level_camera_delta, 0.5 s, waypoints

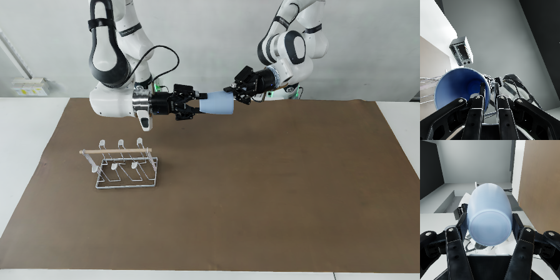R -9 555 550, 100 4 6, -5 100 0, 62. L 65 519 565, -87 -9 -49, -5 -96 26, 16. Camera 883, 1 81 59, 100 -2 0

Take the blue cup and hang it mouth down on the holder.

R500504503500499501460 L499500502500500500517
